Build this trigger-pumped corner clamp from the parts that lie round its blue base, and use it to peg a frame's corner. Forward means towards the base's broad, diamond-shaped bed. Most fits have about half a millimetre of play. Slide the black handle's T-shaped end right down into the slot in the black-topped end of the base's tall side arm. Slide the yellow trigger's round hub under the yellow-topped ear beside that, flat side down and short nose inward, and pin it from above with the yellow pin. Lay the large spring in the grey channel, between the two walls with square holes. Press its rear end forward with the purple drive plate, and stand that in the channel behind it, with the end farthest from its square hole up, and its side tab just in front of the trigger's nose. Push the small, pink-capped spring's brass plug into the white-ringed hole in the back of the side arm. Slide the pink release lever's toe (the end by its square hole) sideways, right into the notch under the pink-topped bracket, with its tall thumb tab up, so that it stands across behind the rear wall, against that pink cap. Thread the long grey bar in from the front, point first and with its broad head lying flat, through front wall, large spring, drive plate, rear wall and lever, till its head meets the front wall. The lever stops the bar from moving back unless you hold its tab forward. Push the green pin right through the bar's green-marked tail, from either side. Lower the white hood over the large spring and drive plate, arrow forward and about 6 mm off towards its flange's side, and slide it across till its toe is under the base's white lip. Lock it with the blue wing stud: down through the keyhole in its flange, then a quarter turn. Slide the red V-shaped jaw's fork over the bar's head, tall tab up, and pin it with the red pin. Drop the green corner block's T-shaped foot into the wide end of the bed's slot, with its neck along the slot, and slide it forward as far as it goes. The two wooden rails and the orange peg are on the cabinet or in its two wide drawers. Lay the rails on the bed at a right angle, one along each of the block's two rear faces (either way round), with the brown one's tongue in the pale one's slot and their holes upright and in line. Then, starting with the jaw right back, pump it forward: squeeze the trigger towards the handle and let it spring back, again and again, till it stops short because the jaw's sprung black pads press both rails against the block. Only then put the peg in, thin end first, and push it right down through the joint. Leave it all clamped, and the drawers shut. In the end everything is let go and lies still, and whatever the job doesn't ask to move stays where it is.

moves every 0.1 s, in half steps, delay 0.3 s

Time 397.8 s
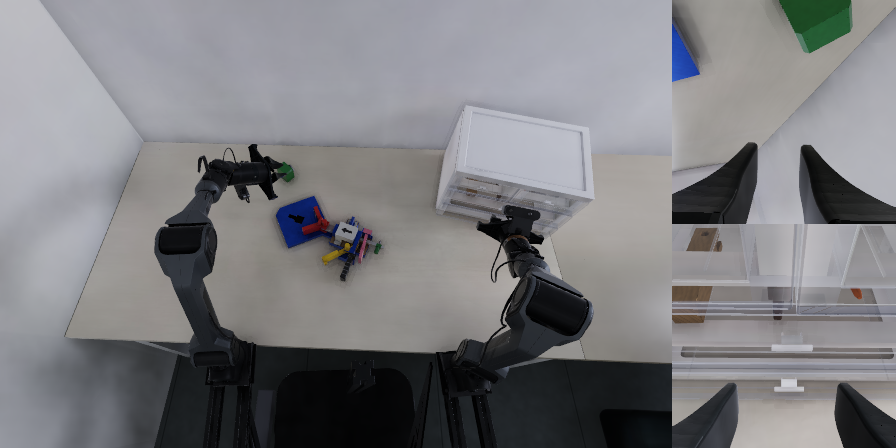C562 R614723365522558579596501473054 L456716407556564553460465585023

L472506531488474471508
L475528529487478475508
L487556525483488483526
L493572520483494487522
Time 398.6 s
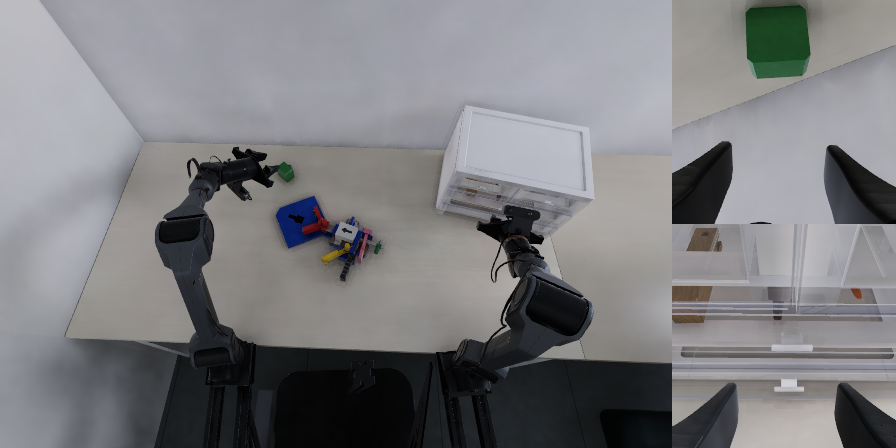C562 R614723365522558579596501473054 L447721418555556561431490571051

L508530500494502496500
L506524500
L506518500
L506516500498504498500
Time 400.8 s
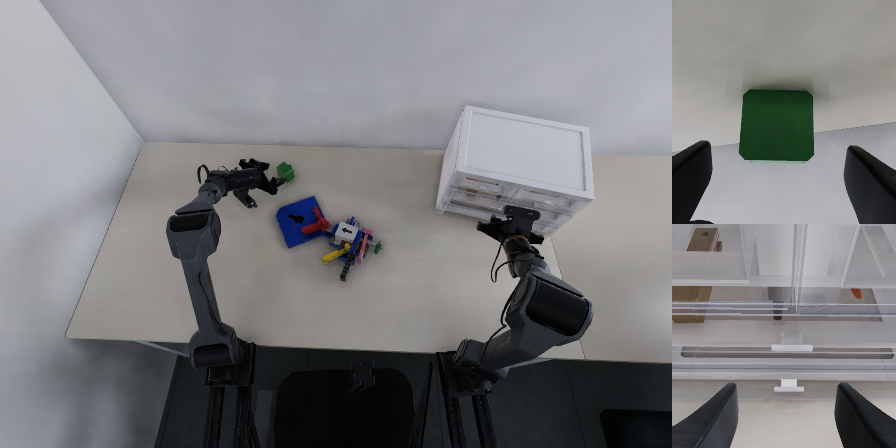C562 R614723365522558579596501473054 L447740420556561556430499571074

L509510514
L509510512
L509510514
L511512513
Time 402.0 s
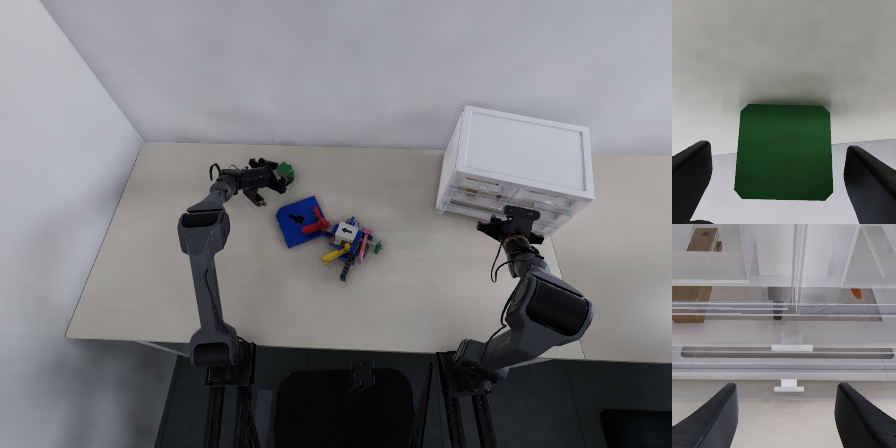C562 R614723365522558579596501473054 L453745425557561555431499572074

hold
L502502500500500500464
L500502500500500500464
L500500500500500500478
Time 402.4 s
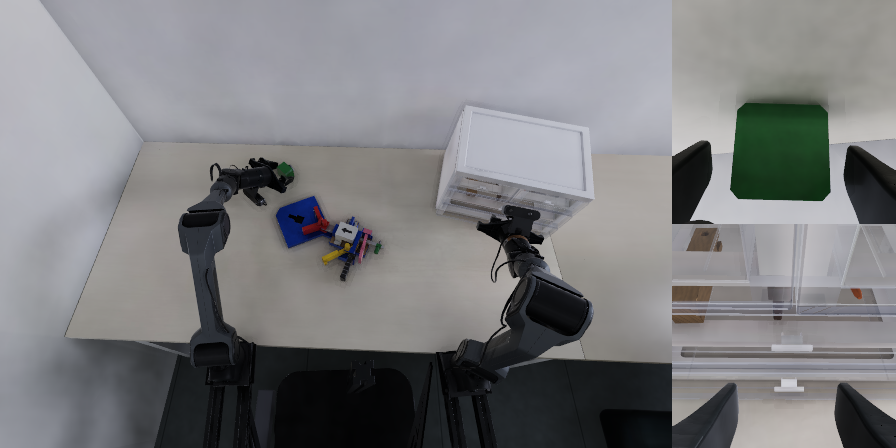C562 R614723365522558579596501473054 L453745425557561556430500571074

L500500498500500500489
L500500498500500500489
L500500500500500500489
hold
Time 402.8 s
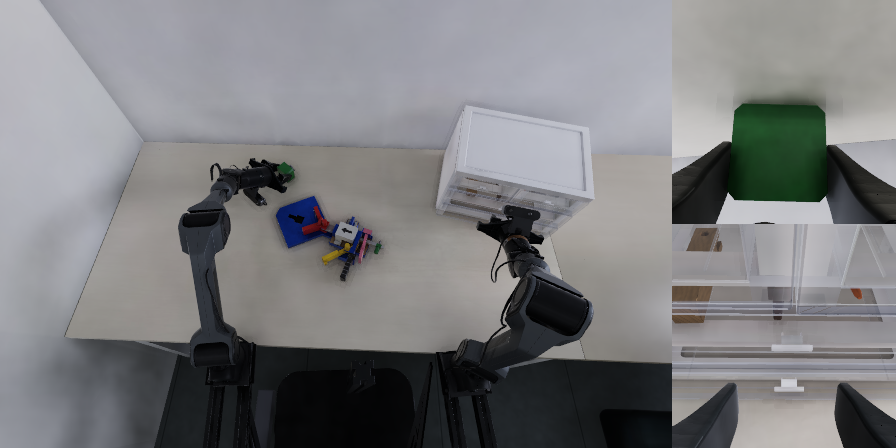C562 R614723365522558579596501473054 L453745425557561556430500571050

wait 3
L500478498
L502456496
L513446483500508508490
L525440473503516516490
L538448458505526524490
L547460446503532528490
L547468438504534532490
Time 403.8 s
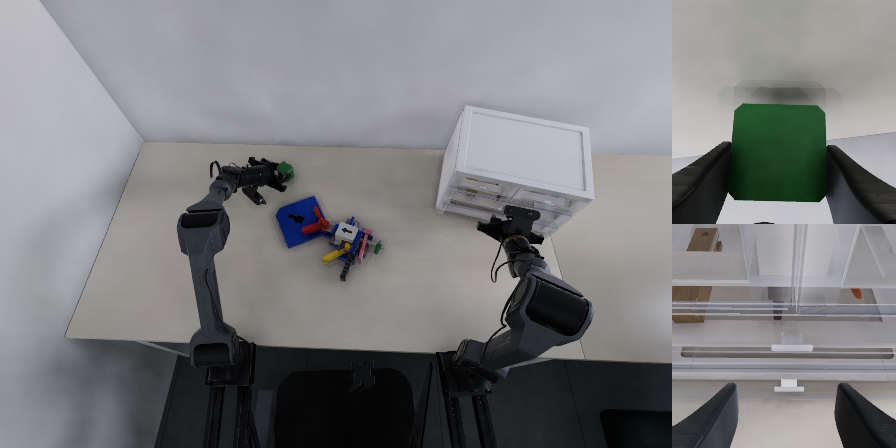C562 R614723365522558579596501473054 L453742424555563554431498572050

L543470436504536532490
L535470436506536534490
L529468438508534534490
L523468439508534534490
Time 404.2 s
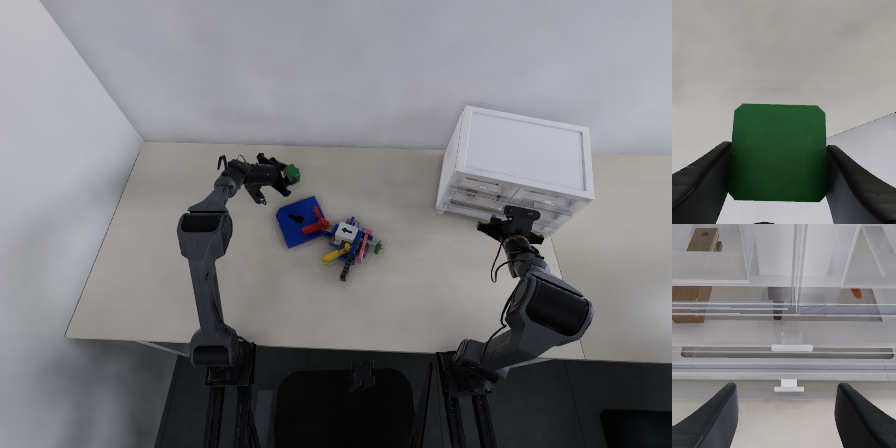C562 R614723365522558579596501473054 L460737416553571546446486583050

L519468441510532534490
L513468443510532534490
L509468443510532536490
L505468446512532535490
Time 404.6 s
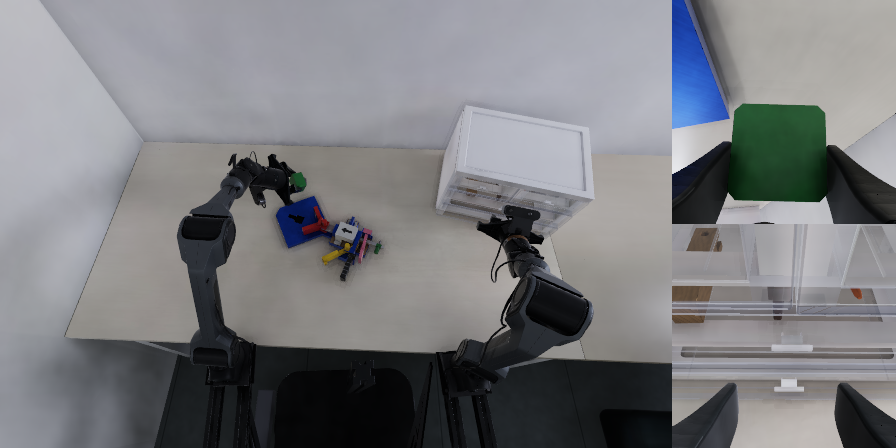C562 R614723365522558579596501473054 L465734407549578539465476591050

L503468448512532535490
L500472452512532535490
L496474454512530535490
L494484458512530535490
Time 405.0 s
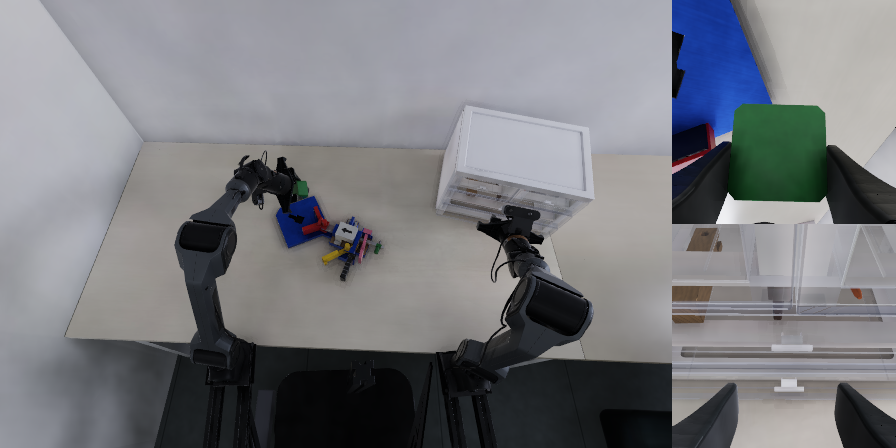C562 R614723365522558579596501473054 L468730396539586534492466594050

L492492462510530536490
L492504468508530538490
L491512472508530538490
L491516474506530538490
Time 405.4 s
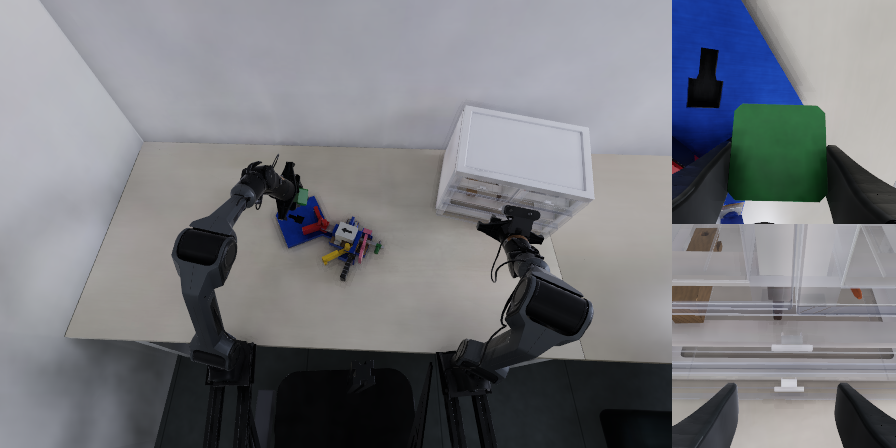C562 R614723365522558579596501473054 L468728389528590533517462591050

L489516479506532538490
L489514485508532538490
L489514487508532538490
L490514491508532536490
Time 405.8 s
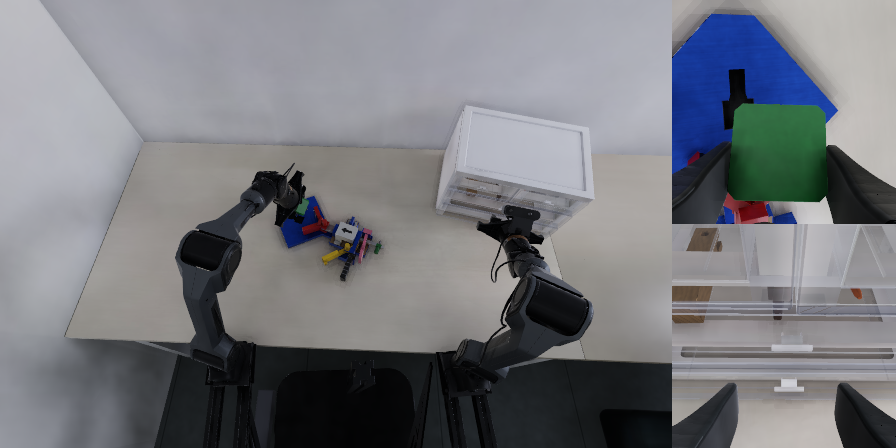C562 R614723365522558579596501473054 L467731383515594531540466585050

L492514492508532536490
L494514494508532536490
L494514496508534536490
L496510498508534536490
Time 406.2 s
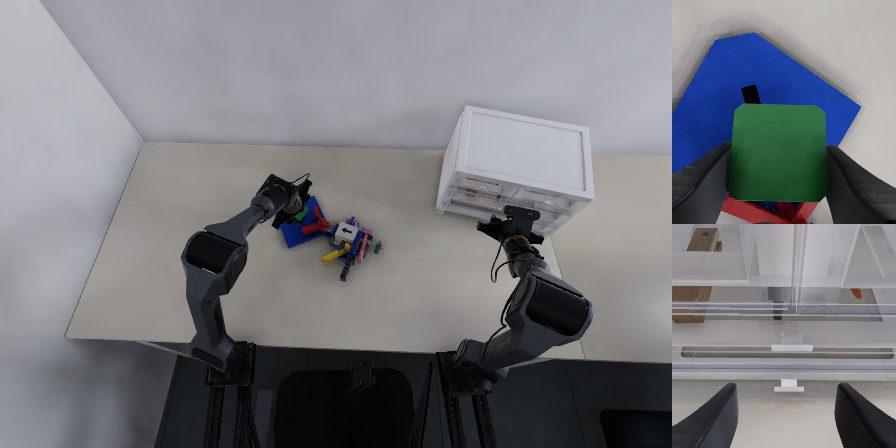C562 R614723365522558579596501473054 L466734381502594533562473574050

L498508500510534536490
L500504502510534536490
L502504502510534536490
L500506504507526526490
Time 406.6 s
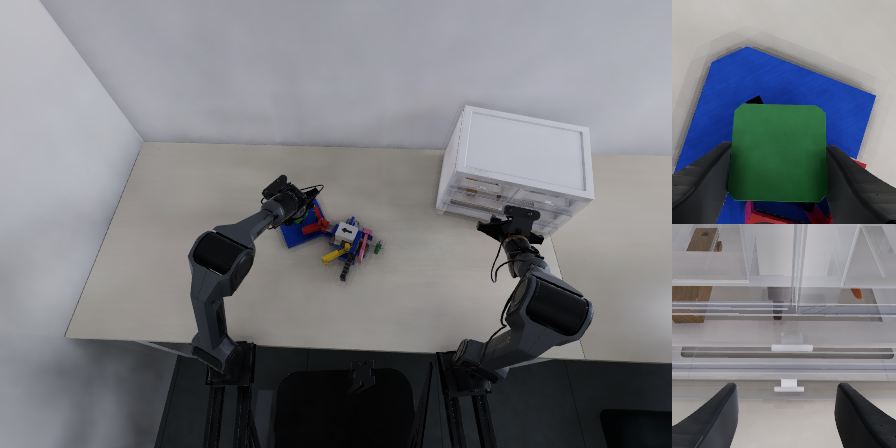C562 R614723365522558579596501473054 L466736380491592538579484559050

L498512502505518518490
L496516502505510512490
L500516502505508510490
L502516504504508508490
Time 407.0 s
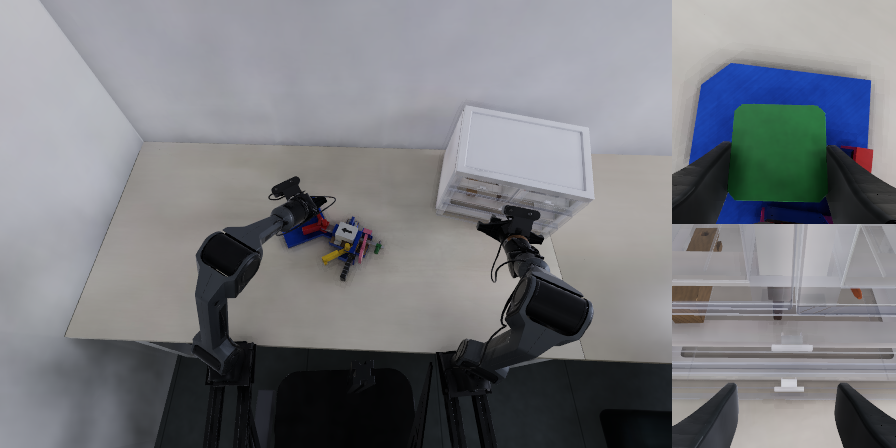C562 R614723365522558579596501473054 L467737380484589544590494544050

L500508504504506506490
L500504502
hold
hold
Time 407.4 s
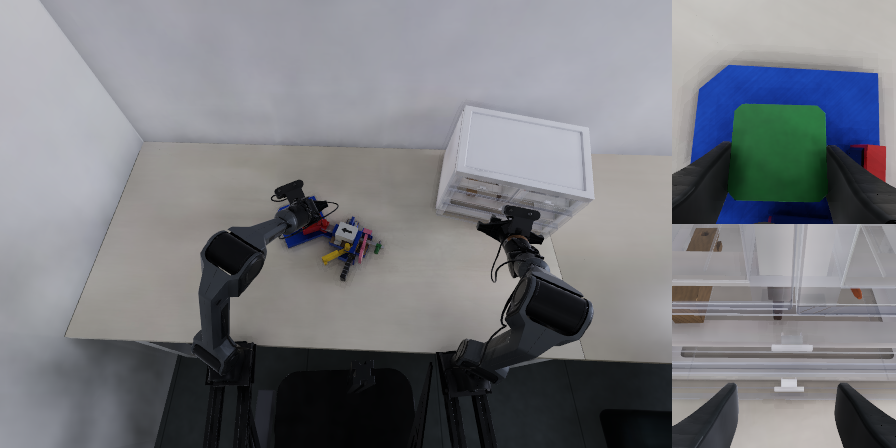C562 R614723365522558579596501473054 L466740380481587546592499539050

hold
hold
L498504502
L498508502
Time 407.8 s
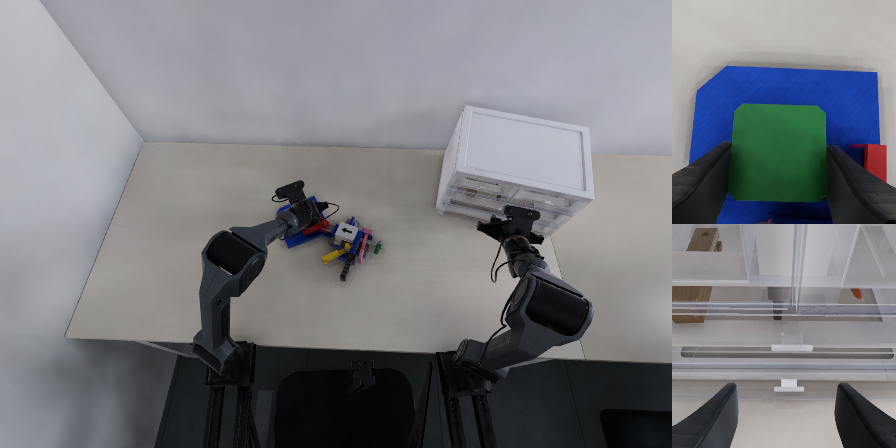C562 R614723365522558579596501473054 L467740380481586547593500538050

L496512502
L496514502
L494510506
L492504508
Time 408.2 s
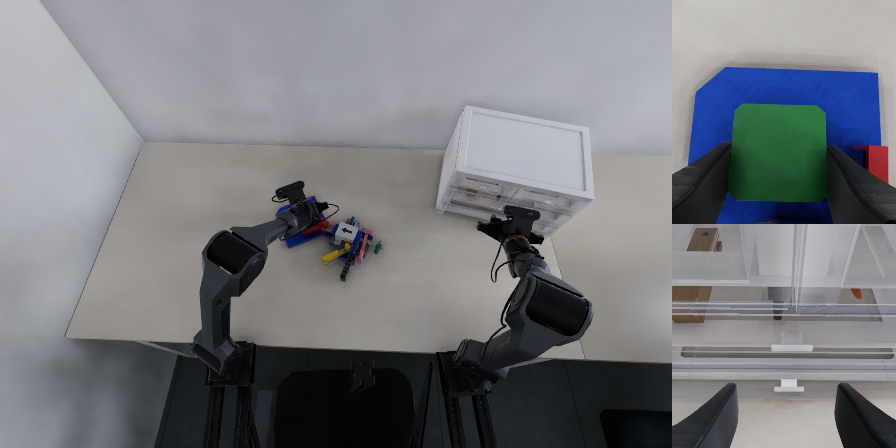C562 R614723365522558579596501473054 L466741381481586547593500537050

L495502510
L495502512
L497502510502500500490
L498500506506500502490
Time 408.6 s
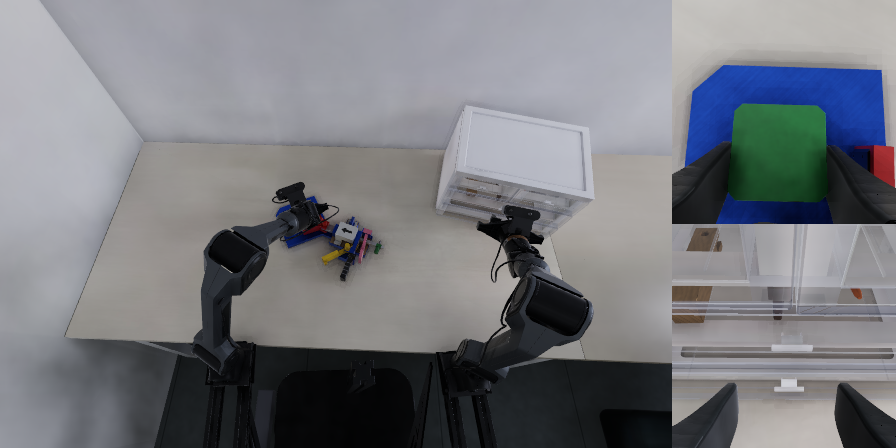C562 R614723365522558579596501473054 L466742381481586548593500537050

L500498504510500503490
L500498502512500503490
L500498502514500503490
L500498500514500503490
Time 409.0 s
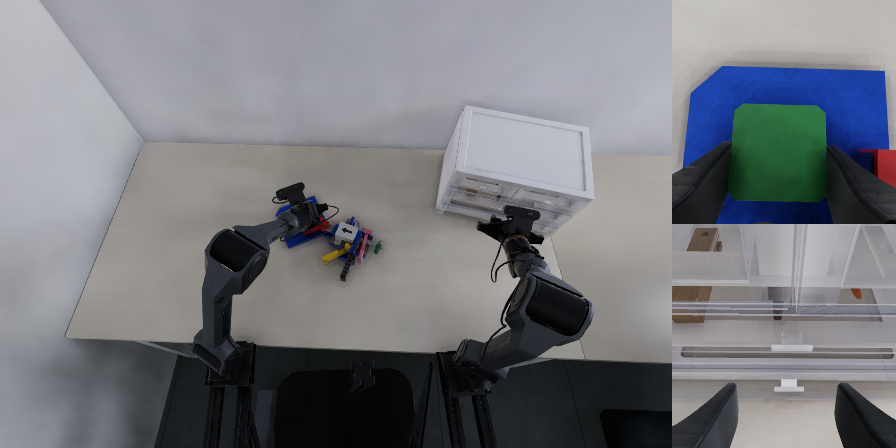C562 R614723365522558579596501473054 L466743381480585548593500537050

L500500500512498503490
L502500502510500503490
L502504502506500502490
L502506500
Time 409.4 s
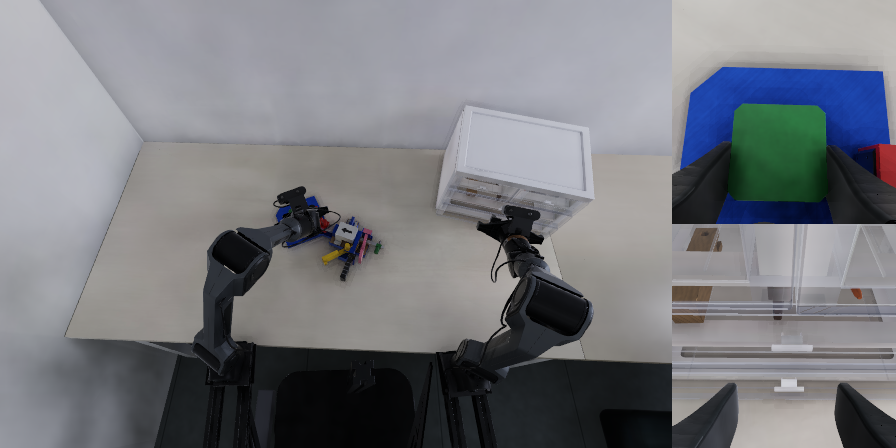C562 R614723365522558579596501473054 L466744381479581554593500537050

L502504502
hold
hold
hold
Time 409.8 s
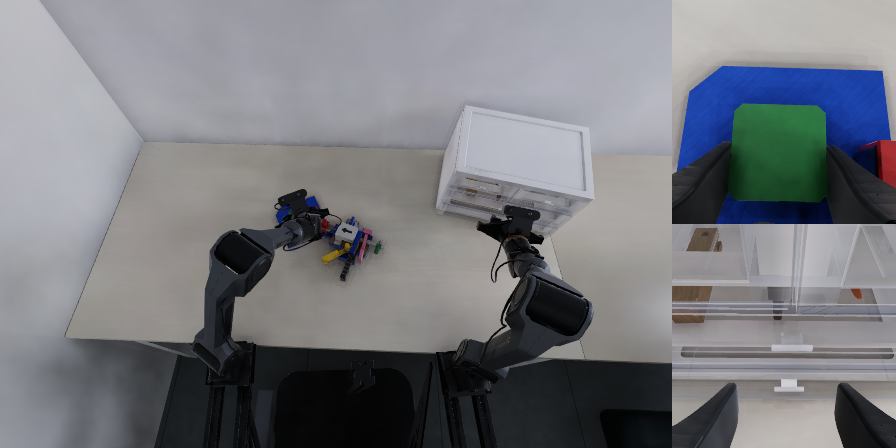C562 R614723365522558579596501473054 L466744381478579557593500537050

hold
L502502502500500500514
L502502502500500500506
hold
hold
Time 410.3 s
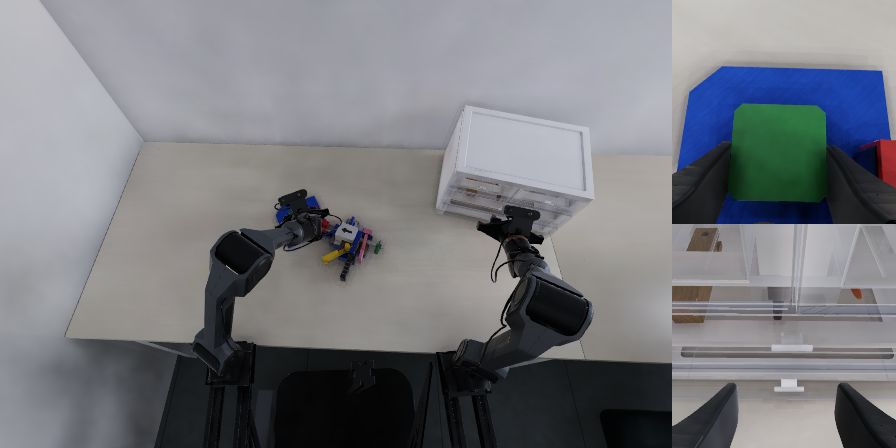C562 R614723365522558579596501473054 L466744381478579557593500536051

hold
hold
hold
L498500500496514500500
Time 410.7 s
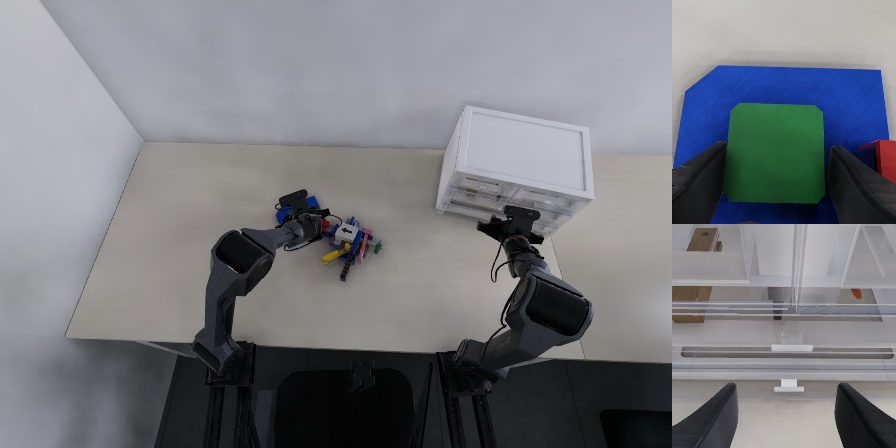C562 R614723365522558579596501473054 L467745381478579557593500536055

L496500502492530500500
L496502504488542501504
L494502504486546501500
L496500502488546501505
L496498500488544501500
L496498500490540501500
